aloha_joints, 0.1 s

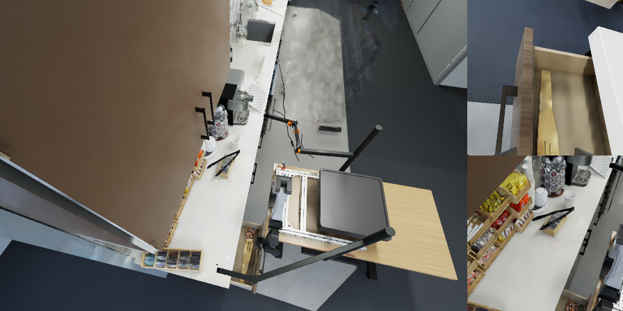R joints 91 101 48 6 16 -11, 46 399 215, 27 67 -70, 94 -3 33, 66. Camera 156 680 1719, 12 -53 -84, -98 -22 0
[1.596, 1.770, 0.846, 0.111, 0.286, -0.191, 0.90]

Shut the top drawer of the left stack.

[1.752, 1.908, 1.031, -0.198, 0.631, -0.063, 0.90]
